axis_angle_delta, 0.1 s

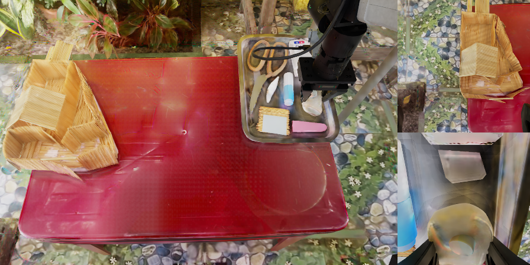R 393 -264 42, -8 -4 -100, -7 -100 4, 41. L 277 360 318, 47 1 -88, 1 -100 -1, 98. Camera 45 1 568, 45 -1 -89, -2 -100 0

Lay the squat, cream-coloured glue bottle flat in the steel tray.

right position: -0.1 0.1 -1.3; rotation: 0.04 1.00 -0.07 1.4; gripper: 2.9
left position: 0.0 0.0 0.0
